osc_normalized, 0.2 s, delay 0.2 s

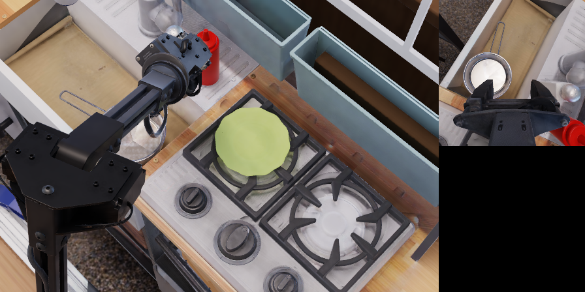R 302 213 49, -7 43 -90, 86 48 17, 55. Camera 41 -189 841, 30 32 -90, 73 -69 0

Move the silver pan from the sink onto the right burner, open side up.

[-0.044, 0.083, -0.063, -0.254, -0.074, 0.348, -1.00]
